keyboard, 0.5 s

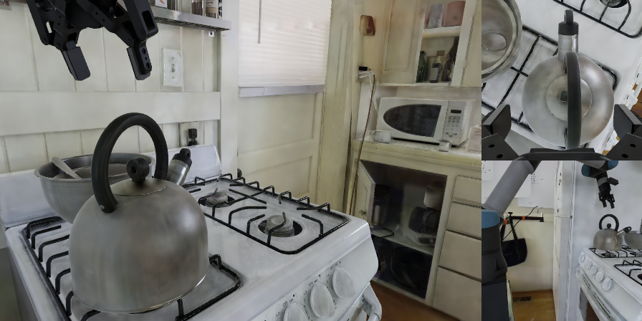R -159 -16 387, 12 93 34, 95 0 -33, 85. Camera 315, 0 23 97, 100 0 0

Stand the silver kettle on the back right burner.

> d3 f4 w1
